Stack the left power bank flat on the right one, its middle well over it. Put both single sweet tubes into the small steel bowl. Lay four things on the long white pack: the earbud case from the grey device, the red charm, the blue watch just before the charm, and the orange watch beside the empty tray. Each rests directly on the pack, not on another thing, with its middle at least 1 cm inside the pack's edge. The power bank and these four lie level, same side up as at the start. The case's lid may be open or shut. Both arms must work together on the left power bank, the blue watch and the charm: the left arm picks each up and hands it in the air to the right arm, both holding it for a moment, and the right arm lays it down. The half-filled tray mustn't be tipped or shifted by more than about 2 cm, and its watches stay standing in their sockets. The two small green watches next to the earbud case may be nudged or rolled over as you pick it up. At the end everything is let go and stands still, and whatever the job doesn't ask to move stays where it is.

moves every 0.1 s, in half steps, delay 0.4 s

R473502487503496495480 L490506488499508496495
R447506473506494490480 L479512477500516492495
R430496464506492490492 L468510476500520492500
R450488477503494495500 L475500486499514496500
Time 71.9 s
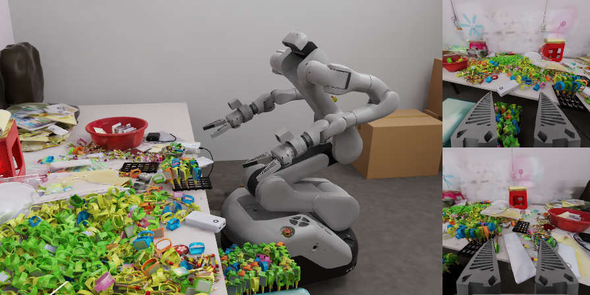C520 R482667762413538468466500594119e638616799 L528669640414539468464497593119e679612694

R449488475503494495481 L475502486499514496495
R440502471506492490481 L476512480500516492495
R426494465508492492492 L470514475497520490500
R447486475503496497500 L477504486498514494500
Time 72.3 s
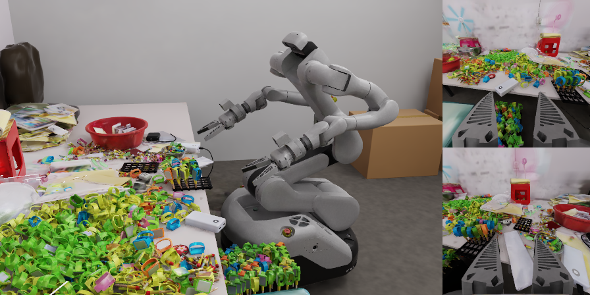C520 R474670758418546467462499593098e626634799 L525671636413544476473499596114e677619687

R455490479503496497491 L480504487499510496500
R454506476504494493491e387538511 L481508485498512494500
R444502472504492493485 L480512481498516492495e477512425
R438502486508494492490 L478510481500516494495e476506422
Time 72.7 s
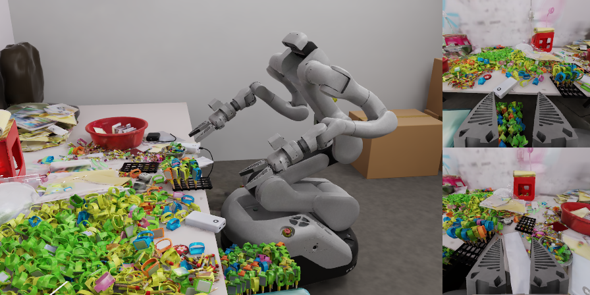C520 R464671753423553465458498591078e602653798 L521674632414549485484501599109e673627676

R433508483511494489475e319482594 L477512477500518492492
R418512481513492486480e305470575 L476514474497520490494
R401510482514492484492e301460554 L473514472497520490500
R421500493512496490500e358460540 L483508482498512494500
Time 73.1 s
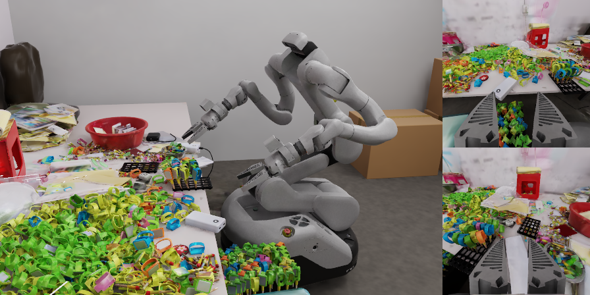C520 R455673747427557462453500588058e577659803 L517676628415553494494502600104e668630662

R420494497510498497500e395462525 L482506480498512494500
R431508482505496495500 L479514477497518490500
R426510475504496493500 L474516468497520490500
R451500482e442466514 L482508480498512494500
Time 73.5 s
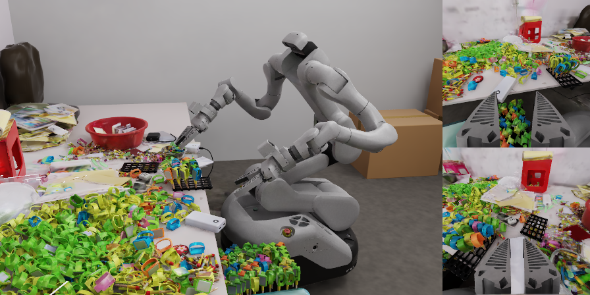C520 R446677742435566462449500586036e554656812 L513679624418557503505503600099e662630648

R453502482503496497500e444458522 L479510479498512494500
R439516484505496495500 L474520474500518492500
R426512479505496495500 L466520462497520490500
R449498487e449464502 L477508469496512495500
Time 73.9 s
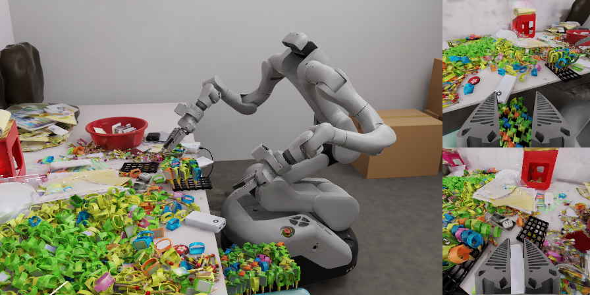C520 R434680739440570463447499585036e536650812 L510682620422562511516503599099e655627636

R451502487503498497500e450460506 L477508469495512495500
R437516484505498495500 L475522470498518492500
R428510481503498497500 L470518461495518491500
R450500483e457466489 L476504465495512495500
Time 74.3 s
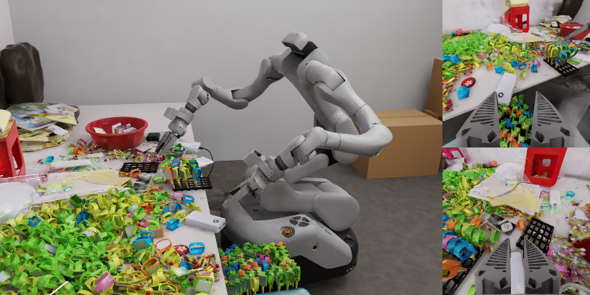C520 R425684734444574463444499583036e524644812 L506686615428566519527502596099e646622625

R463502486501498498500e462464496 L480500472497510497500
R459502493501498498500 L484508480499510496500
R458496491501498498500 L483504476497508497500
R468500488 L486502479497506497500
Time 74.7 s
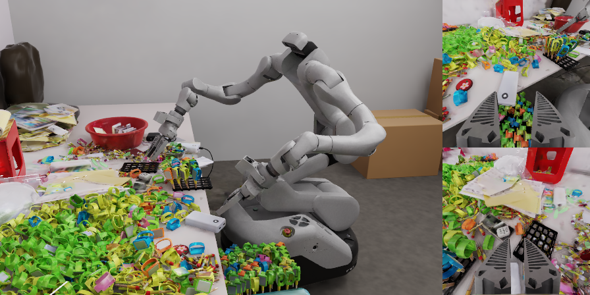C520 R415689731448578464442499581036e515637810 L501690611434570526538501593099e636617617

R476502488 L489502482498506499500
R483504490501500498500e481478499 L490500486
R485502492e480474503 L492500488498504499500
R473486501 L495502491
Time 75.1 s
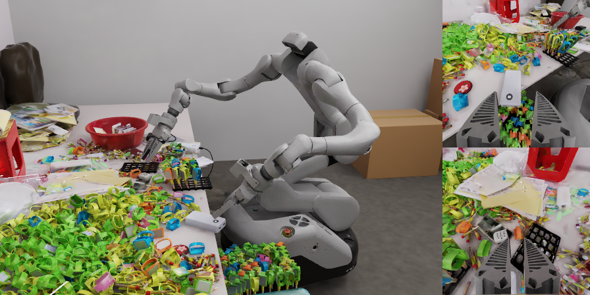C520 R409691729451580464440500580036e509632807 L499693608438572530544499590099e629614613

R482492497 L493500490498504499500
R490502494500498500500 L496502493
R490502494 L495500489
R489498497 L496502493499502498500
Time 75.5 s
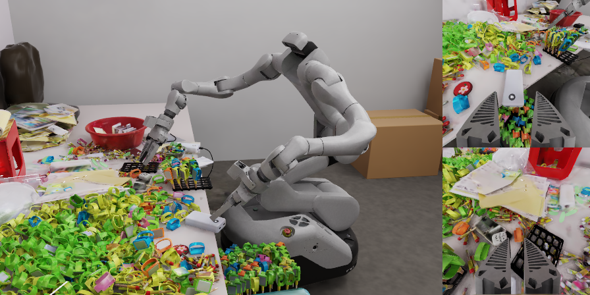C520 R406692727452581465440500580036e505629806 L497693606440573532546500589099e625613611

R493498496e492486500 L498500494e490486494
R497498497e492488502 L496496493
R492492502 L499498496
R494494502
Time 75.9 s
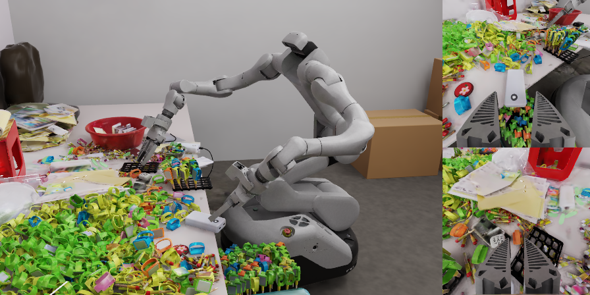C520 R404693727453581464440500580036e504628805 L497695605442574533548499588099e623612610

R496496499
R498496499
hold
hold
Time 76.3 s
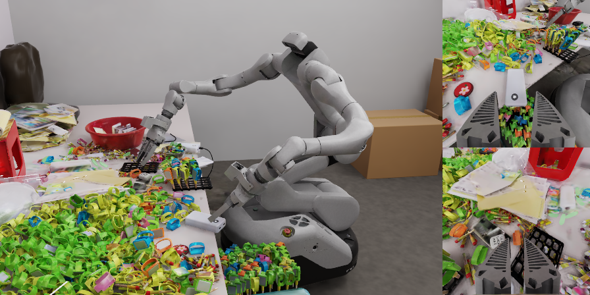C520 R404693726453581464439500580036e504627805 L497694605442574533548499587099e622611610

hold
R488514493499492498500 L485516506
R476532488501486498500 L469534515
R471536487502492499500 L463534515
R472532481 L461526511499498504500
R482534480 L469522509
R487530483 L478522510
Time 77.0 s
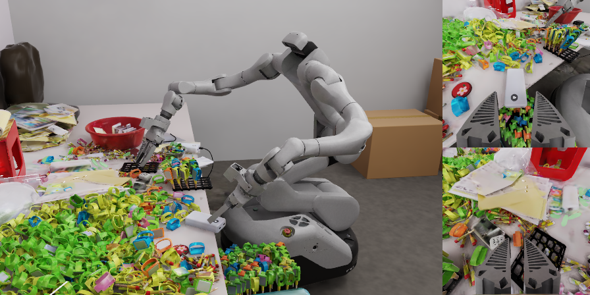C520 R403696725455581463436500577036e503626804 L495697606442575533549499587099e621612610

R493516491500498500494 L487510506500500500494
R499506496500498500494 L494502502500500500494
R501504502500500500488 L498502499500500500488
R501506504502500499488 L500504500500500500488
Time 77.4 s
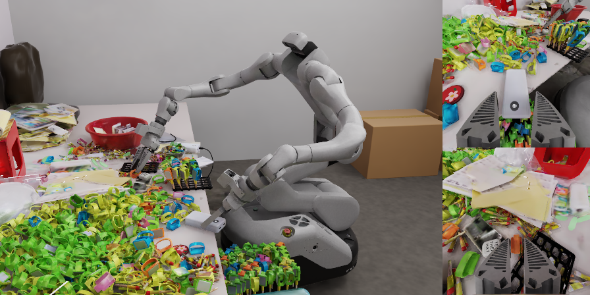C520 R397703722456581462435500576036e501626799 L489704609441574532548500588099e616616610

R501506504502500499488 L501504502500500500488
R501506504502500499489 L501504502499500498488
R503506503502500499491 L501502502499500498488
R503504503500500500491 L500500500500500500488
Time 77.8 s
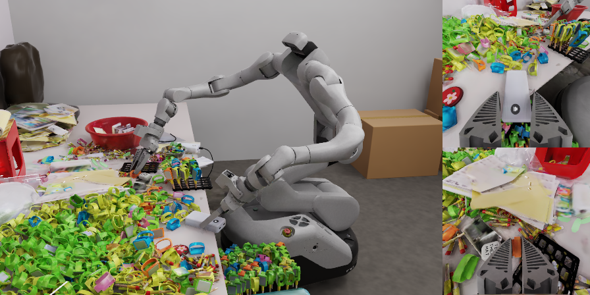C520 R397703721456581461435501576019e501626798 L488703609441574532548500588081e615617610

R503504503500500500494 L500500500500500500488
R502504501500500500494 L500500500500500500494
R501504502500500500504 L500500500500500500494
R501484502 L500476500500500500494
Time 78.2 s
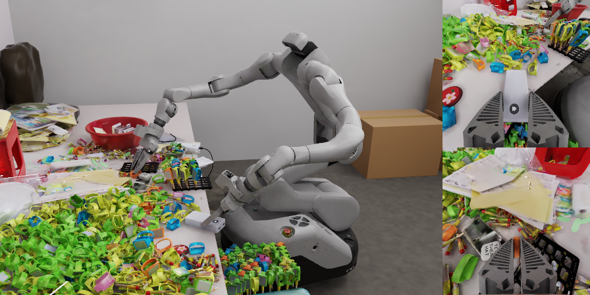C520 R397703721456581461434500576016e501626798 L488704609441574532548500588070e615617610

R501466502 L500452500500500500504
R500432500 L494420500
R495406495 L494404500
R493434496 L493434498
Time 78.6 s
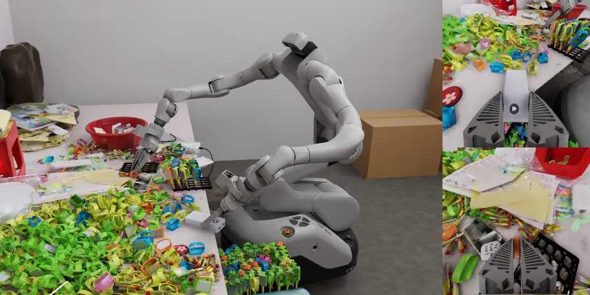C520 R397703722456581461434500575016e501626798 L488703609441574532548500588070e615616610

R493470496 L496474499
R497488497 L499494504
R497490497 L499494504
R497490497 L499496504
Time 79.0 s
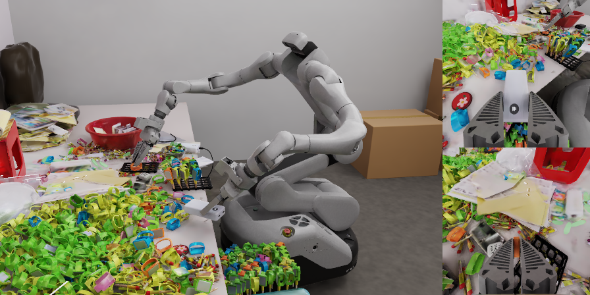C520 R397691722456581462434500575016e499623799 L487688608441574532548500588070e616612609

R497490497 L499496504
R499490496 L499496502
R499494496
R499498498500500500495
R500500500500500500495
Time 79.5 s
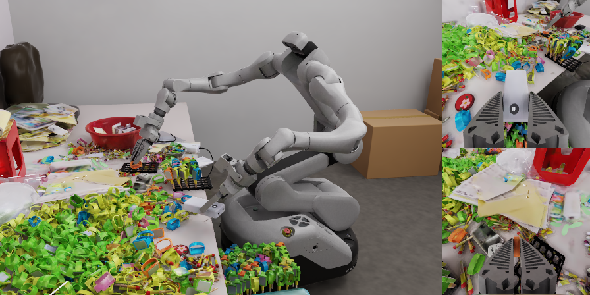C520 R397691722456581462434500576016e498622799 L487688608441574532548500588070e616611608

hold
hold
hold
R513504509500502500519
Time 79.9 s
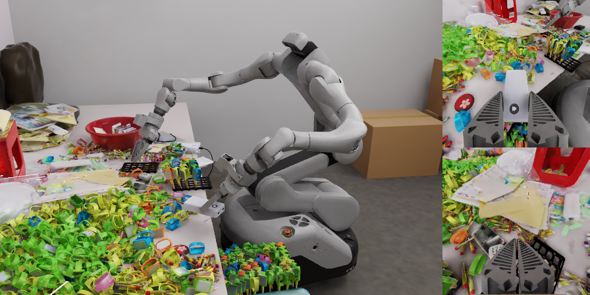C520 R397690722456581461434500575000e498622799 L487688609441574532548500588070e616611608

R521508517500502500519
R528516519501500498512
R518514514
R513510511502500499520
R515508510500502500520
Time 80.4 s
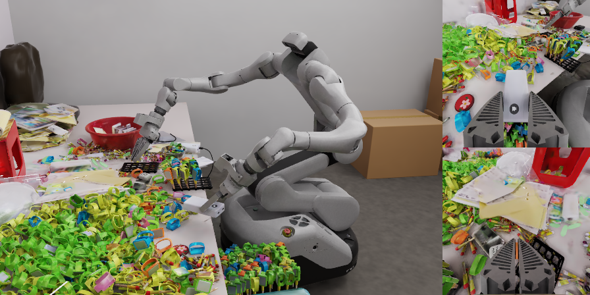C520 R398689722455580461435500576011e499622800 L487688609441574532548500588070e616611608

R517508510500502500510
R515510508e504494522
R512508507e502490520
R503500510
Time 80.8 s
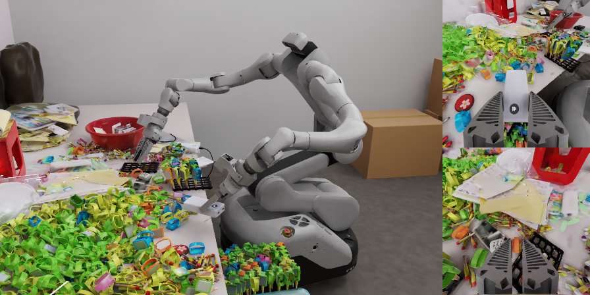C520 R401691725455581462435500576031e501624804 L487688609441574532548500588070e616611608

R504500507
R507504504
R504504501
hold
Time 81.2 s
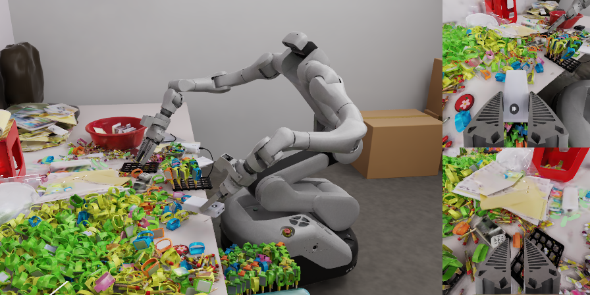C520 R404692726455581462436500577036e502624807 L487688609441574532548500588070e616611608

hold
hold
hold
hold
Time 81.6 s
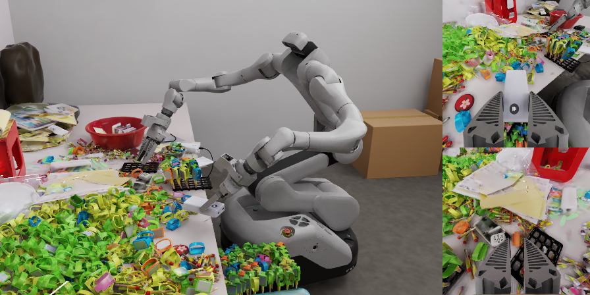C520 R405693727455581462436500577036e503624808 L487688609441574532548500588070e616611608

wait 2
R490518493
R479536485
R478544481499502498500
R478534479
R483528482
R486522485
R492512492502498501495
R497504497502498501495
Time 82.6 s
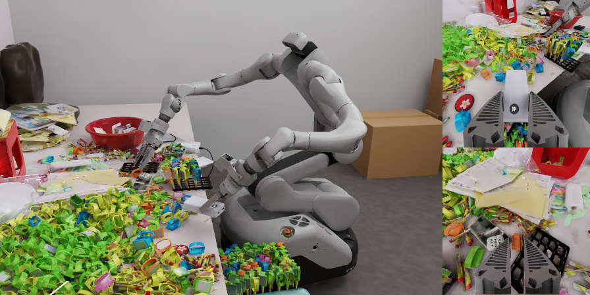C520 R401699725455581462437501577036e502625804 L487688609441574532548500588070e616611608

R498500499500500500492
R498500501500500500492
R500500500500500500492
R500500500500500500492
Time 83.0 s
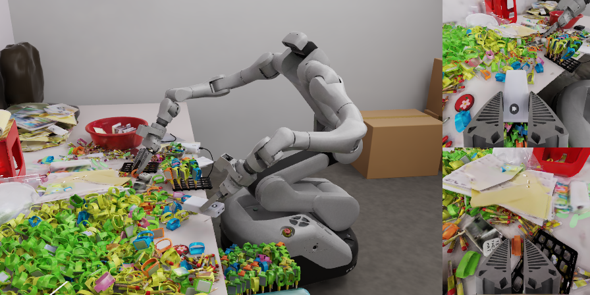C520 R399703722455581463437500577031e502626801 L487688609441574532548500588070e616611608

R500500500500500500492
R500500500500500500492
R500500500500500500493
R500500500500500500495
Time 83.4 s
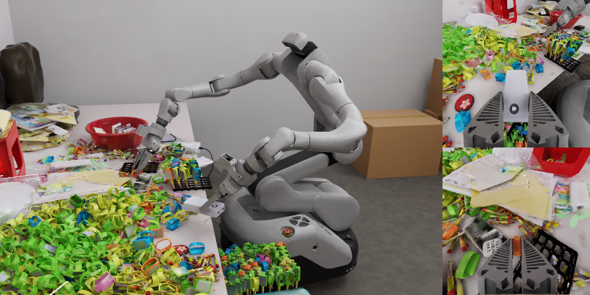C520 R399703722455581462437501577020e501626800 L487688609441574532548500588070e616611608

R500500500500500500495
R505482495500500500506
R509464489
R509436487
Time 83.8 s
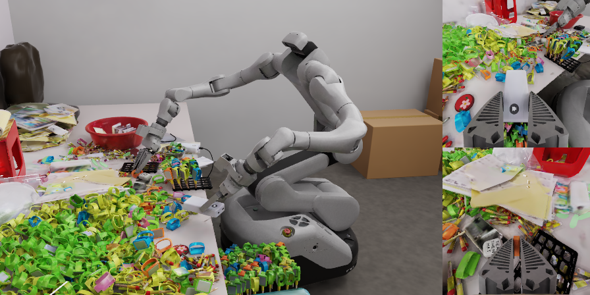C520 R399703722455581462437501577016e501626800 L487688609441574532548500588070e616611608

R506420492
R501446496
R498480501
hold
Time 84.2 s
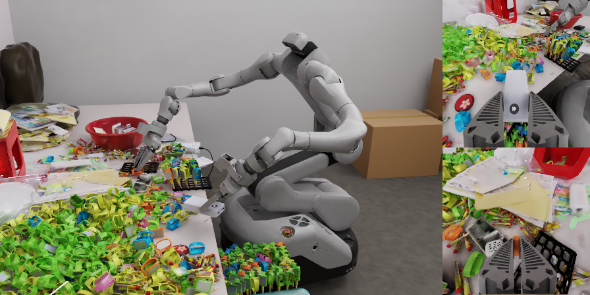C520 R400698721455581462437501577016e501625801 L487688609441574532548500588070e616611608

hold
R529492508500498500500 L497490511497504503500
R556484515500496500500 L492478523495510505500
R572492526502494499500 L492474529493512506500
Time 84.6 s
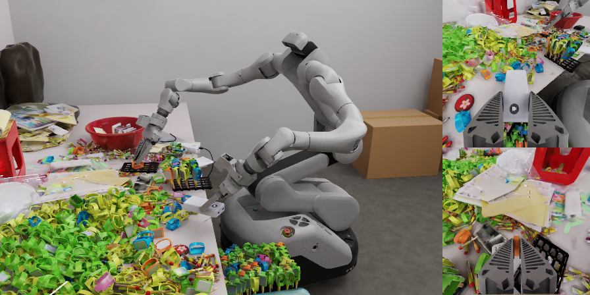C520 R401690720455581462437500577016e500623801 L487688609441574532548500588070e616610608

R548502522 L497486518496508501500
R548506522504496499500 L496486516496506501500
R562498520 L491480521495508504500
R574498525502496499500e530488564 L491474526493512506500
R547506520e519484547 L494484514495508504500
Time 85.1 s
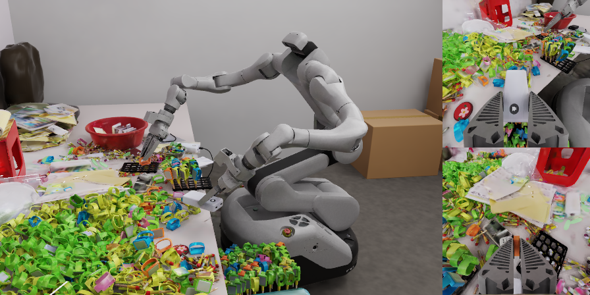C520 R411687722456581461434500575016e504624810 L486683613441573534553504585070e617609608

R541508522502496499500 L492486517495506504500
R559506519 L491482526493508504500
R573510523500496500500 L490480530493512506500
R545510519 L494488514495508504500
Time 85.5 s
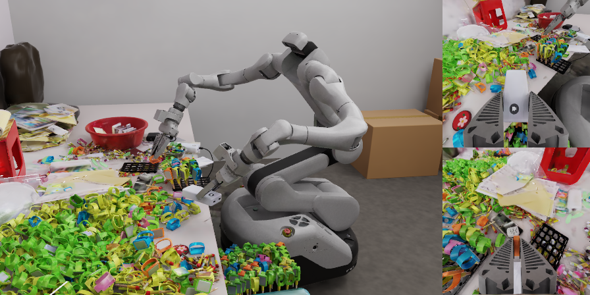C520 R421685725457581460432500573016e508623817 L484680617441573536558507581070e616608608

R541526520501498498500 L493486521495508504500
R550534515500496500500 L488478532493512506500
R547536514 L490480530493510506500
R524544510e527524507 L486478533491512507500
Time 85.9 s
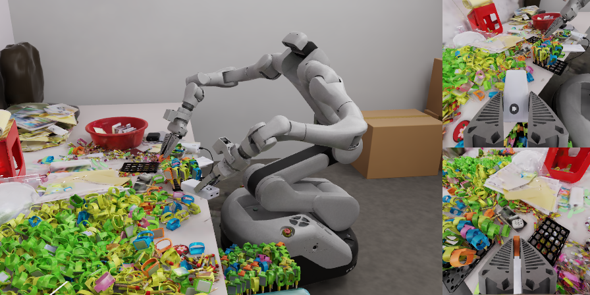C520 R432686728458581459430500571016e513620826 L483676622441572537562512577070e616608608

R504550505e521536492 L483474542490516507500
R513554503 L479470550490516509500
R508532500 L479468550490516509500
R504514499499500498515 L477472550491514507500
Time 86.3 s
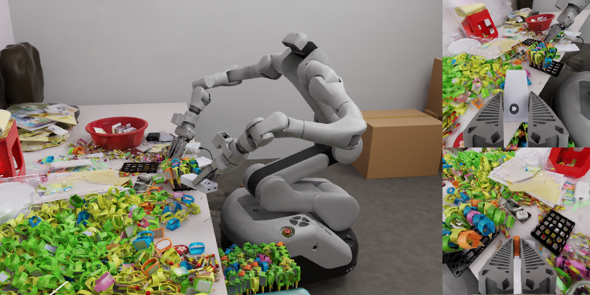C520 R439691730458581458429499570016e518620832 L481672628441571539567516572070e615607607

R504508501499500498515 L475470551493512506500
R502506501500500500509 L474470549494510508500
R501506502 L475472553494510508500
R502506501e505512495 L473478553493510506500
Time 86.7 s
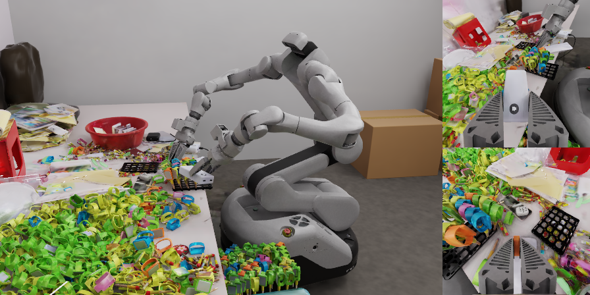C520 R440698730458581458429499570018e521624831 L478668639443571541574524563070e612606606

R502504501e505514495 L471476554493510506500
R510476506 L474474547496508507500
R511444511 L477478544496508507500
R508436514 L481488535495506505500
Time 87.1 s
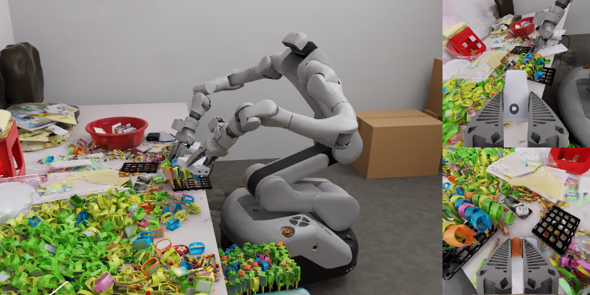C520 R440698730458581458429500570029e521624831 L473664651444571543579529554070e606607606

R507440510502490508500 L478484541495506505500
R506438507503480512500e507478517 L475484551495508505500
R505442505505472517500e512480520 L473482558496510507500
R519464503507466517500 L470482556496510507500
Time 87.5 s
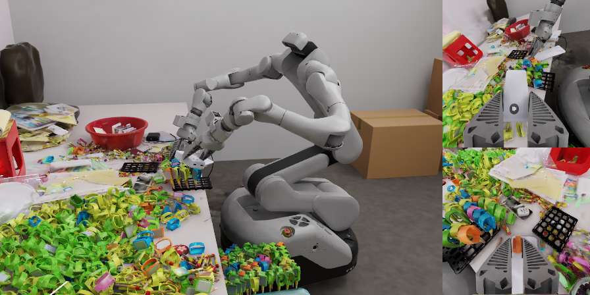C520 R443693731459581458429501570029e521622832 L470661659444570544581533549070e600608606

R521468502507464517500 L473484558495510505500
R511458501505466519500 L473482558495510505500
R508456500505466519510e524460526 L471480558494508508500
R508456500506466521510e526478520 L471480558494508508500
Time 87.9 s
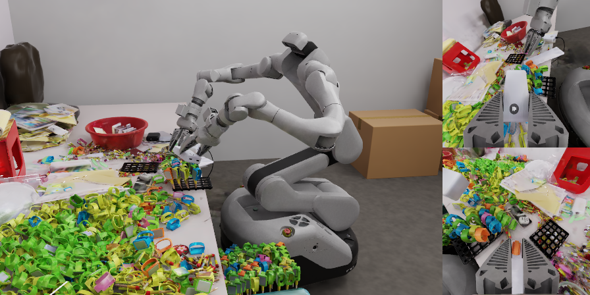C520 R445680731460578452417491555029e523615837 L466659671445570546583537542070e592610607

R522474498507466517524 L471480558496510507500e453492509
R533488499508466512520 L471480558496510507500e451490510
R525482499506468513530e527522507 L468480555496508507500
R522484498506468513522e523536502 L468480555494508508500
